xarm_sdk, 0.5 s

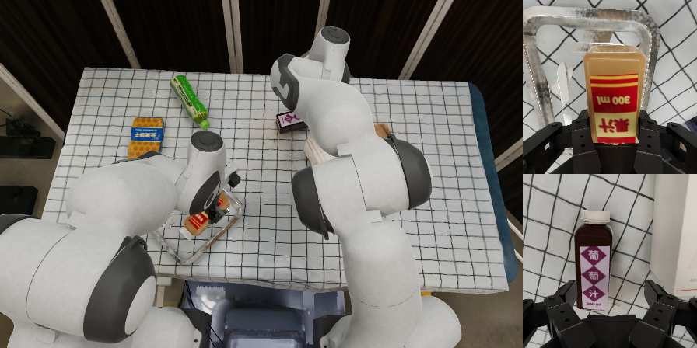R 649 -105 103, -4 13 -99, -93 -37 -1, 76. L 319 170 89, -20 13 -97, -65 -76 3, 43. Camera 5 -9 1133, 39 2 -92, 5 -100 -1
right.set_servo_cartesian([649.2, -105.2, 103.3, -179.7, 7.8, -68.3])
right.set_gripper_position(756)
left.set_servo_cartesian([319.4, 169.5, 89.1, 178.1, 13.4, -40.9])
left.set_gripper_position(428)

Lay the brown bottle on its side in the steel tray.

right.set_servo_cartesian([674.1, -101.8, 91.9, -179.8, 8.3, -69.7])
right.set_gripper_position(758)
left.set_servo_cartesian([303.8, 178.5, 86.0, 179.8, 11.6, -41.7])
left.set_gripper_position(27)
